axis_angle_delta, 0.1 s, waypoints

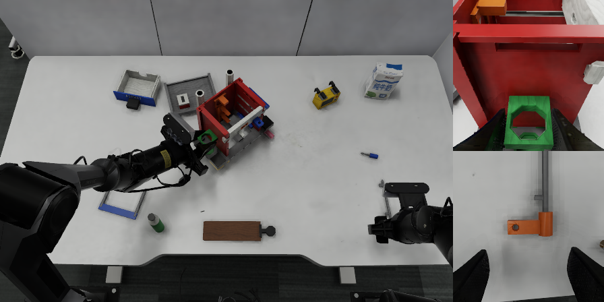R 171 -349 55, 20 -8 -98, 1 -100 8, 62. L 367 72 94, 58 -65 -49, -75 -66 0, 32. Camera -14 16 840, 43 1 -90, 2 -100 0

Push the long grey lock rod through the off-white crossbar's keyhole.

right position: 0.4 -0.1 0.1; rotation: -0.37 -0.93 0.05 1.4; gripper: 6.3
left position: -0.1 0.0 0.0; rotation: 0.48 0.88 0.03 0.8; gripper: 0.0
